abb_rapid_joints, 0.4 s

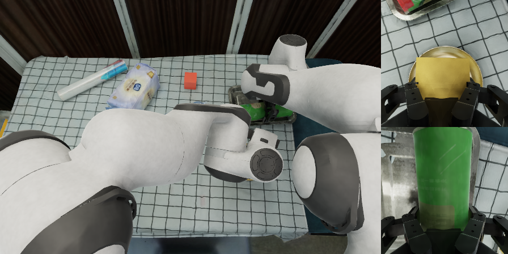R joints -2 37 -2 -103 -1 132 34, 610 -296 30, -16 -2 -99, -98 -14 16, 64. L joints -16 35 -31 -118 67 155 -123, 421 -219 48, 32 -13 -94, -38 -93 1, 57. Camera 193 -16 836, 40 0 -92, 1 -100 0
T_ROB_R: MoveAbsJ [-2.1,37.5,-1.8,-103.2,-1.2,131.6,34.1], vmax, fine, tool0;
T_ROB_R: g_MoveTo 64.1;
T_ROB_L: MoveAbsJ [-16.3,35.2,-30.9,-118.3,67.3,155.2,-123.2], vmax, fine, tool0;
T_ROB_L: g_MoveTo 56.9;

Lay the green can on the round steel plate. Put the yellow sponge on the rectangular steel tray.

T_ROB_R: MoveAbsJ [-2.1,36.5,-1.9,-103.4,-1.2,130.7,34.1], vmax, fine, tool0;
T_ROB_R: g_MoveTo 24.0;
T_ROB_L: MoveAbsJ [-15.2,33.5,-32.1,-119.4,65.6,155.1,-121.4], vmax, fine, tool0;
T_ROB_L: g_MoveTo 16.6;
